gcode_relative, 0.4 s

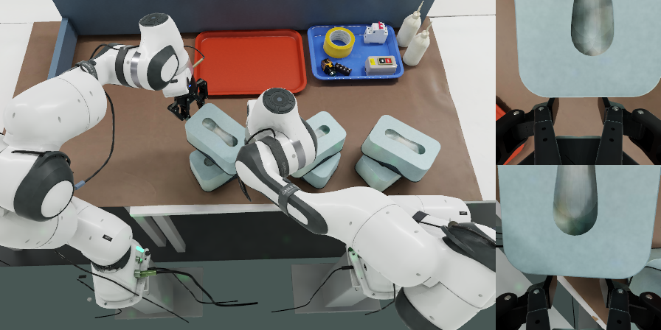R 208 -6 173, 10 18 -98, 76 -65 -4, 50. L 364 155 168, -14 -17 -98, -74 67 0, 50. Camera -292 11 1175, 43 -1 -90, -2 -100 0

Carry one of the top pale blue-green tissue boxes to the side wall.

T1 G91 G1 X3.1 Y5.1 Z-7.3 A-0.5 B1.4 C2.0 S50.4
T2 G91 G1 X9.1 Y18.8 Z-3.4 A0.3 B-0.3 C2.2 S49.8
